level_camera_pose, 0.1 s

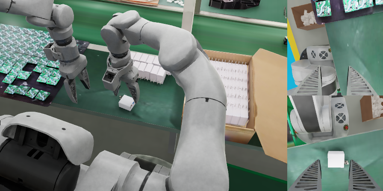R -67 887 788, 5 99 9, -89 0 45, 79. L -238 858 781, 8 100 -5, 46 0 89, 72. Camera 949, 0 75 67, 100 0 0
R483722447505599509411500545079 L441715445508600495546500589072

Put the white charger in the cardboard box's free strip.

R483725447504600509411500545080 L441715445508600496546500589072
